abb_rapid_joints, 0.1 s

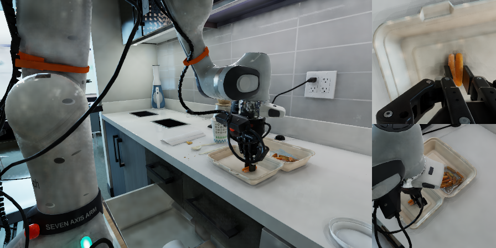R joints -7 10 -1 -136 2 147 7, 501 -72 23, 0 1 -100, 29 96 1, 19. Camera -20 -449 314, 57 79 -23, 81 -59 -3
MoveAbsJ [-6.9,10.1,-1.5,-136.1,1.6,146.7,6.7], vmax, fine, tool0;
g_MoveTo 18.8;

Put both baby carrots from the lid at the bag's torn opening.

MoveAbsJ [-6.6,9.5,-1.6,-136.1,0.8,145.9,7.5], vmax, fine, tool0;
g_MoveTo 0.4;
